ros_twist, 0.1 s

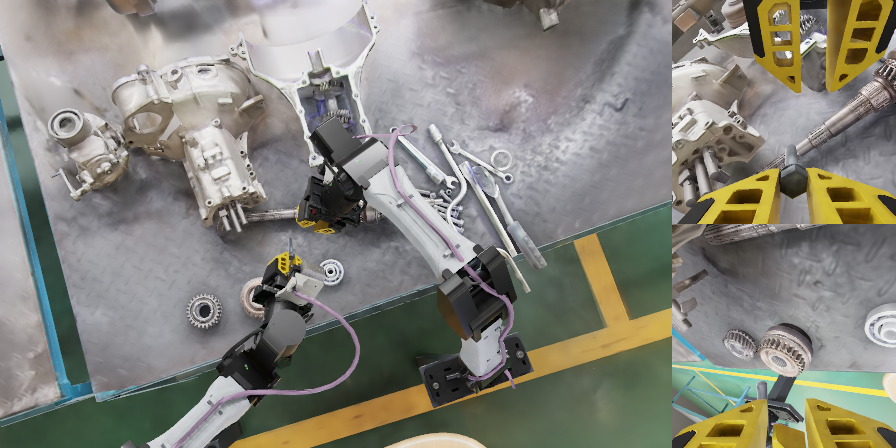R 352 -94 159, -11 57 -82, -51 -74 -44, 19. L 302 -35 158, 85 -39 -35, -52 -73 -44, 12. Camera 130 -64 1187, 20 -7 -98, -33 -94 0

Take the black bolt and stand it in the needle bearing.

right_twist: {linear: {x: 0.052, y: -0.112, z: -0.032}, angular: {x: -0.15, y: -0.27, z: -0.02}}
right_gripper: {position: 0.018}
left_twist: {linear: {x: -0.017, y: 0.064, z: -0.016}, angular: {x: 0.02, y: 0.35, z: 0.09}}
left_gripper: {position: 0.000}
